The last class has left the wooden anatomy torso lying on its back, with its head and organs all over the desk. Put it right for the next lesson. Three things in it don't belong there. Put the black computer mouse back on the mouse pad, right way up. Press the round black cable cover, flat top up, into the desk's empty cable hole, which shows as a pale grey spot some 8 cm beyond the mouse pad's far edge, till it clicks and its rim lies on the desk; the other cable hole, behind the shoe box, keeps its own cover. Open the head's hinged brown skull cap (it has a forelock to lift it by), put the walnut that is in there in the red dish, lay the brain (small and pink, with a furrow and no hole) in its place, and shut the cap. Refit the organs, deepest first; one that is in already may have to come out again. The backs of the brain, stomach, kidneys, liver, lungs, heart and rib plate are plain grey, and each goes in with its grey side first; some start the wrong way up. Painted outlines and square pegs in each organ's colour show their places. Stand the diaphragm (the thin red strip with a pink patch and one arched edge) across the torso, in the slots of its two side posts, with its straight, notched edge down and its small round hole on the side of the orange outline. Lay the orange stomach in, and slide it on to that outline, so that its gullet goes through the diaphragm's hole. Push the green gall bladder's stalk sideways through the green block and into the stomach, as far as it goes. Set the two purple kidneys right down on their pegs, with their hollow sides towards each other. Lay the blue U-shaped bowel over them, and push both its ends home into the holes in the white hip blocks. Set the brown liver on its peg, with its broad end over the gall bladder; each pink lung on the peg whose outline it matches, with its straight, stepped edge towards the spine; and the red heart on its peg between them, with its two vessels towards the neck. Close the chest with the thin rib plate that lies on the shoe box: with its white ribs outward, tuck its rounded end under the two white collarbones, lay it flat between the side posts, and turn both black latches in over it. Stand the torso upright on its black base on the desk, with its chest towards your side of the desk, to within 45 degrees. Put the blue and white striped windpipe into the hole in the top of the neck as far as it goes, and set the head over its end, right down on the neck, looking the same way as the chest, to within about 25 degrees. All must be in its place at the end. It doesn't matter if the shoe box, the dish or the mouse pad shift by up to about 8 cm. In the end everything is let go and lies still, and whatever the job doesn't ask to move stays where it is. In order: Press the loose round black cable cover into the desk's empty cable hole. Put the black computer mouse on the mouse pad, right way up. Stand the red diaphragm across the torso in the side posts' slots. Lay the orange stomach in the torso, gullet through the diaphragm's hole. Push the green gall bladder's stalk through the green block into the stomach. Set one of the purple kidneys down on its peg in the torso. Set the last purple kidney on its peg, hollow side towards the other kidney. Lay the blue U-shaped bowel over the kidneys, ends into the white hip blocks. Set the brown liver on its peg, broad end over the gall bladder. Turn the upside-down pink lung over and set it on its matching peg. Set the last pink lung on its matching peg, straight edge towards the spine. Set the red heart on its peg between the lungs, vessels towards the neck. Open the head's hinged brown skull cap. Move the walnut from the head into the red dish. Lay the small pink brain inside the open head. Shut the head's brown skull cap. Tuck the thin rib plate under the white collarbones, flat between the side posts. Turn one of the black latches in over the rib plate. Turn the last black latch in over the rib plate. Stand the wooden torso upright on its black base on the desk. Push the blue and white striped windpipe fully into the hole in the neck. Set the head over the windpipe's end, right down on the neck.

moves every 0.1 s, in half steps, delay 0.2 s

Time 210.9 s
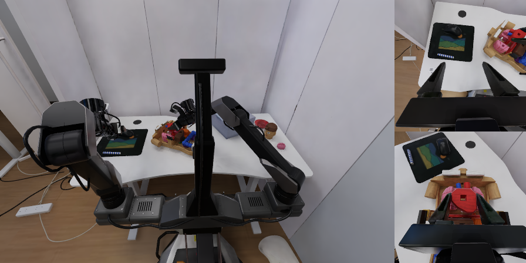C537 R466645448426557536545501589054 L411616398486566574598499519081

hold
hold
hold
hold
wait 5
R499502498
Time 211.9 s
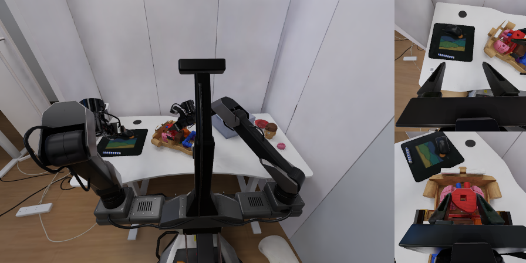C537 R466646448426557536545501589054 L410616398486566574598499519081

R499504498500504500490
R499506498
R497506497
R496502495
R496500495
R497500497
R497500497
